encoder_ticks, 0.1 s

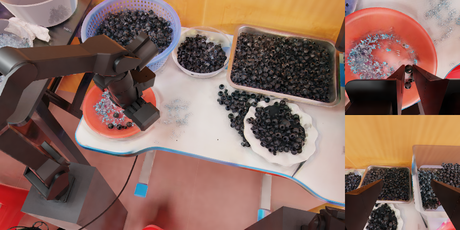R joints 0 68 75 -44 1 -1, 349 -309 298, 79 -2 -61, -1 -100 2, 86. L joints -29 87 50 -49 0 6, 226 180 39, 7 -5 -100, -57 -82 0, 11. Camera -123 -3 712, 47 10 -88, 21 -98 0
2046,2827,2896,1552,2057,2037,86,1723,3038,2621,1496,2052,2114,11

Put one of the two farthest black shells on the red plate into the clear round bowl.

2046,2827,2896,1552,2057,2037,86,1711,3012,2613,1508,2050,2176,0
